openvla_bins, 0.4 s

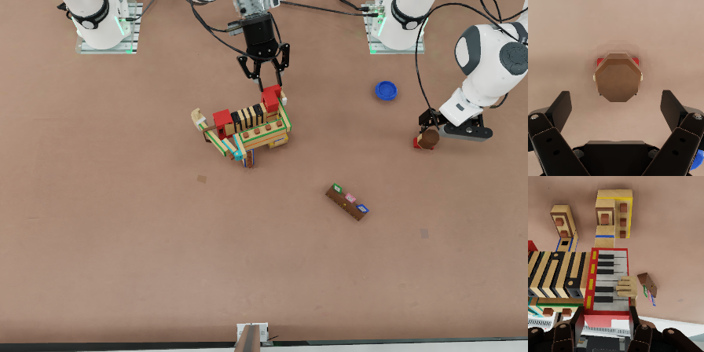R 17 -243 942, 22 85 47, 94 -32 13, 50. L 523 -135 1062, -1 32 95, -99 -13 4, 88. Camera 1050, 2 -32 -95

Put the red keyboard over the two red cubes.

128 128 128 128 128 128 27 128 128 128 128 128 128 255
